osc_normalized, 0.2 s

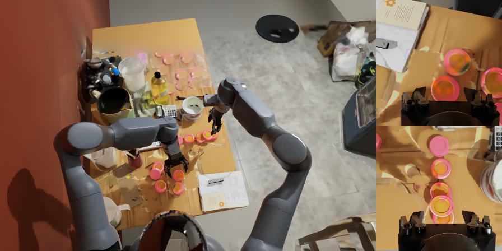R 607 -99 99, -4 17 -98, 98 20 -1, 71. L 385 40 22, -31 -17 -94, -45 89 -1, 71. Camera 16 -27 1146, 49 3 -87, 7 -100 1

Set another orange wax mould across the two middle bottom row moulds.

[0.000, 0.000, 0.000, 0.000, 0.000, 0.000, -0.40, -0.004, -0.003, -0.010, 0.008, 0.005, -0.003, 0.20]
